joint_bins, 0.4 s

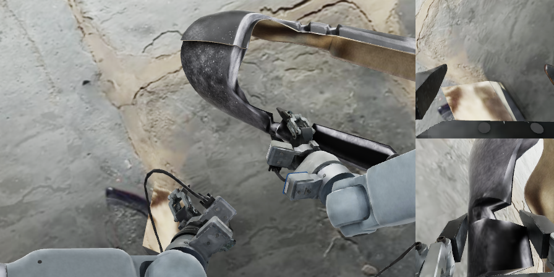R joints 7 54 -114 89 49 -5 48, 507 -181 136, 78 23 -59, 63 -30 72, 57. L joints 8 -56 84 -113 -74 27 -57, 356 -10 182, 54 -27 -79, -74 -60 -30, 101. Camera 102 38 1428, 29 -5 -95, -18 -98 0

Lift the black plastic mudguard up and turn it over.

130 130 111 108 76 160 105 42 112 128 167 131 186 114 143 255
